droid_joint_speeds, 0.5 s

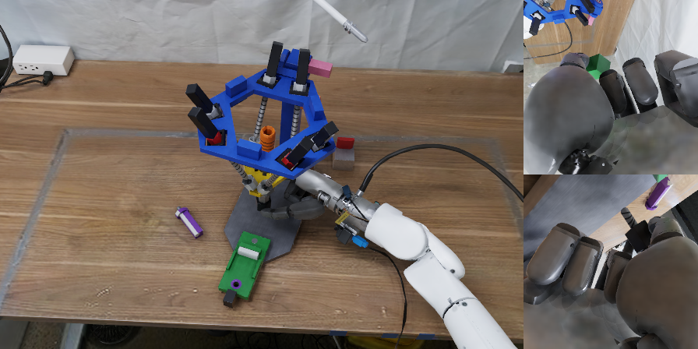R joints -40 -22 -26 -64 -13 37 21, 534 28 71, -19 85 -48, -97 -23 -2, 27, tips -30 -149 234, -28 -187 237, -7 -141 131, 15 -145 126, 32 -144 124. L joints -31 40 33 -76 -7 -24 -75, 562 117 630, 13 -29 -95, 75 -59 28, 19, tips -47 146 236, -46 174 236, -18 134 146, 1 139 144, 16 150 121. Camera 2 10 853, 61 3 -79, 5 -100 1

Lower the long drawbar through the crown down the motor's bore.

[0.00, 0.00, 0.00, 0.00, 0.00, 0.00, 0.00, 1.00, 0.000, 0.000, 0.000, 0.000, 0.000, 0.000, 0.000, 0.000, 0.000, 0.000, 0.000, 0.000, 0.000, 0.000, 0.000, -0.66, -0.14, 0.74, -0.29, 0.27, 0.09, -0.07, 1.00, 0.000, 0.000, 0.000, 0.000, 0.000, 0.000, 0.000, 0.000, 0.000, 0.000, 0.000, 0.000, 0.000, 0.000, 0.000]
